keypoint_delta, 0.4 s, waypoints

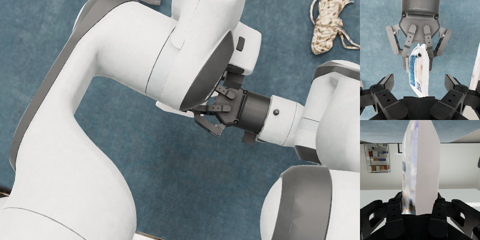R 17 836 266, -95 0 31, -31 0 -95, 37. L 16 762 266, -7 100 -3, -27 -5 -96, 85. Camera 1022, 0 97 24, 100 0 0

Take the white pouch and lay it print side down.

R500500500488500465512500535 L497525502500502504500499504
